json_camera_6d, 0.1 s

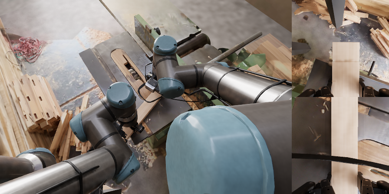R 64 -28 829, 1 44 90, -80 -54 27, 48. L -67 128 756, 1 44 90, -80 -53 27, 48. Camera 755, -1 -44 -90
{"right": {"position": [0.064, -0.028, 0.829], "rotation": [-0.602, 0.720, -0.346, -0.799, -0.538, 0.270], "gripper": 0.048}, "left": {"position": [-0.067, 0.128, 0.756], "rotation": [-0.598, 0.723, -0.347, -0.802, -0.534, 0.268], "gripper": 0.048}}

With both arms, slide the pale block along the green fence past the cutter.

{"right": {"position": [0.050, -0.052, 0.843], "rotation": [-0.759, 0.588, -0.279, -0.651, -0.680, 0.338], "gripper": 0.007}, "left": {"position": [-0.114, 0.076, 0.783], "rotation": [-0.756, 0.588, -0.286, -0.654, -0.675, 0.341], "gripper": 0.008}}
